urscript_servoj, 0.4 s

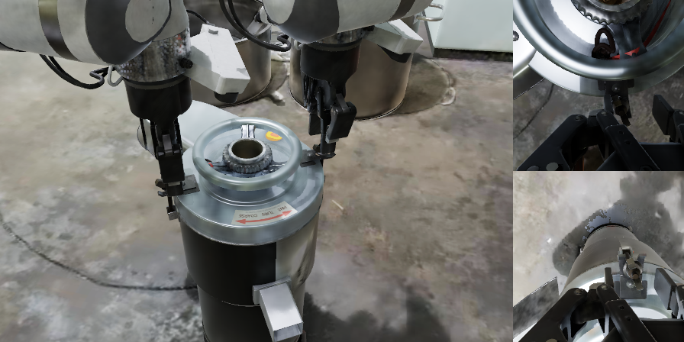R joints 19 27 0 -139 0 166 -82, 452 -141 -19, 0 0 -100, -98 -19 0, 44. L joints -36 25 4 -143 -8 167 -124, 385 74 -22, -3 0 -100, -99 -14 3, 44. Camera -130 -3 428, 75 -5 -66, -8 -100 -1
servoj([0.3391, 0.4629, 0.0080, -2.4200, -0.0040, 2.8946, -1.4369]) # right
rq_move(126) # right
servoj([-0.6209, 0.4285, 0.0685, -2.5019, -0.1381, 2.9107, -2.1636]) # left
rq_move(128) # left

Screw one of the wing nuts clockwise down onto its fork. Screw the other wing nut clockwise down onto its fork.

servoj([0.3301, 0.4756, 0.0188, -2.4303, -0.0176, 2.9217, -1.4903]) # right
rq_move(219) # right
servoj([-0.6374, 0.4459, 0.0953, -2.5091, -0.1633, 2.9553, -2.2404]) # left
rq_move(220) # left
